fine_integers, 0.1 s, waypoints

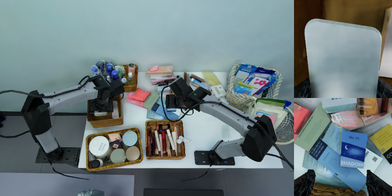R 253 -183 122, 37 22 -90, 9 -98 -20, 68. L 210 189 96, 2 24 -97, 16 -96 -24, 66. Camera -153 -43 950, 46 -1 -89, 2 -100 2
25295,-18271,12206,-28728,-783,-5648,6777,20990,18861,9637,-28884,-2282,-534,6625

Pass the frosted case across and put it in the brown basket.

25203,-20064,10193,-29705,-380,-5238,6852,21243,19908,2740,-29085,-2347,-907,5965
